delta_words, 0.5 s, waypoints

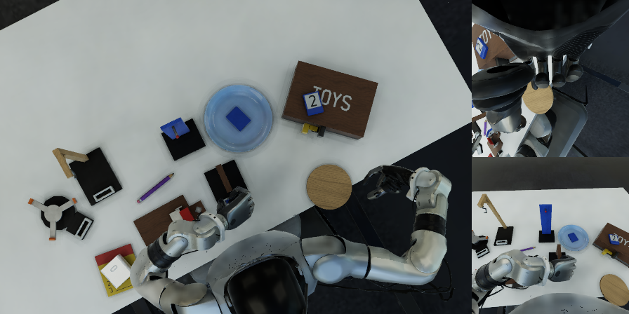R 321 1235 3, -82 32 -47, -2 -84 -54, 48, tips -9 -60 139, -10 -123 136, 5 -76 88, 19 -80 86, 30 -85 75. L -5 1237 -16, -21 86 46, 97 13 18, 52, tips -6 65 137, -7 132 135, 7 79 84, 22 81 85, 36 82 77. Camera 1339, 0 100 7, 100 0 0

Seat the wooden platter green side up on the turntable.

R right 19 down 28 near 20 tipnear 15 cw 18 tipleft 6 close 15t502496499i502506500m500500500 L right 0 tipaway 0 open 4t500500500i500500500
